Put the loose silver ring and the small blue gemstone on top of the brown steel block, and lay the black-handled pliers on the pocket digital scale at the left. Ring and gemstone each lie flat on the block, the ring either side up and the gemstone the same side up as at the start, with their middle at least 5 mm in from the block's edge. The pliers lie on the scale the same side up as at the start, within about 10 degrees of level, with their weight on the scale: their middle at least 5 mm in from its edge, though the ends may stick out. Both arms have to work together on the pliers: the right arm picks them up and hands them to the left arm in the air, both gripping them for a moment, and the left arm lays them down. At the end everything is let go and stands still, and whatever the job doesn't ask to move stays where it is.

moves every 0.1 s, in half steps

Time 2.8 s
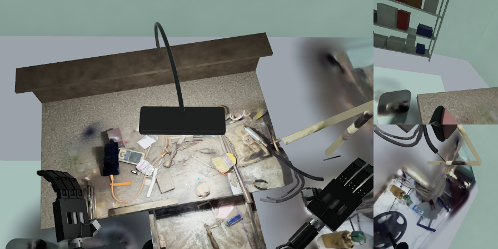C564 R630790327504535594600501495117e629786221 L386803311499584554578535447122e367771198

R495502501498496499460 L511504504501502498460
R489506503498492499460 L521508508499504497460
R487508502497492501460 L523508509499504497466
R488508500496492500460 L524508510500504496463e522502490
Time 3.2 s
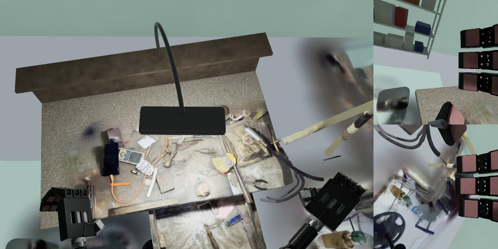C564 R628791328499537593600501500035e631785221 L390805313503584554577533445043e369772199

R490506501497492498493 L525508508499506497506e524500486
R489506503497492498487 L522508506498504496500
R487508502498492499500 L523508509499504495500
R490508501498492499500e502496485 L523508509500504496500
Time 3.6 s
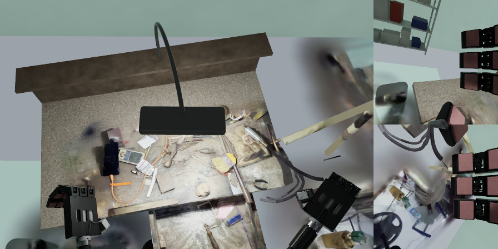C564 R625793328494539592600500507024e633785219 L395806314507584554576530442045e373773198

R490506501496492500500e501496482 L524508507499504497500
R490508501496492500500 L525506508499506497500e521500492
R489508503498492499500 L524508510500506496500e522500490
R487506502498492499500 L521510508
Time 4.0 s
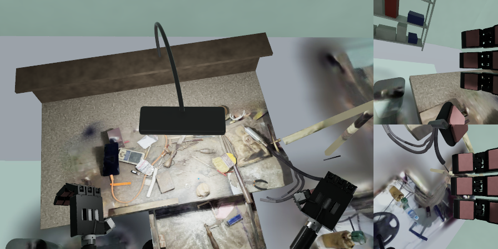C564 R623794329489540591599500512025e634784217 L400808316511584553574528439045e376773198

R487506502496492500500 L523508509499504497500
R490508501496492500500 L525508508500506496500
R490508501498492499500 L525508508499506497500
R489506503498492499500e502496485 L523506509499504497500e518502497
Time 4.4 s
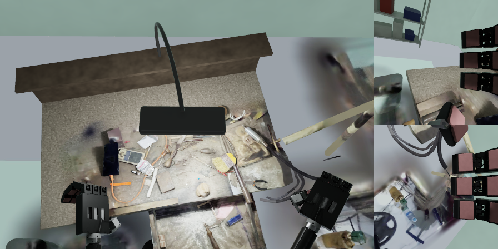C564 R620795329483543589598500518025e636783217 L406810318515584552572527436045e377775199

R489506503497492498500e498494483 L523508509500504496500e521502496
R490508501496492500500 L524510507499504497500
R488508500497492501500 L523508509499504497500
R490506501498492499500 L524508510500506496500
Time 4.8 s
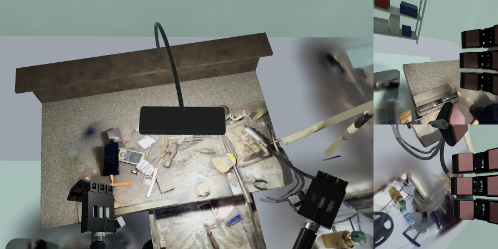C564 R617797330477545586597500526025e637783214 L412812320520583552571524434045e381775200

R487506502497492498500 L524508510500506496500
R487508502497492498500 L524508510499504497500
R489508503497490501500 L523508509499504497500e518504501
R490506501497492501500e502494485 L523506509499504497500
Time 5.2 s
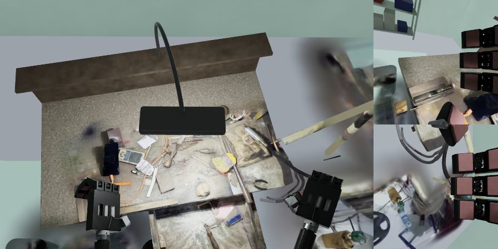C564 R614798331472547584595500532025e640782214 L417813322524583550569522431045e383777201

R490506501497492498500e496496484 L522508506498504496500
R490508501497492498500 L525508508499506495500
R490508501498492499500 L524508510500504496500
R489508503497492501500 L523508509499504497500
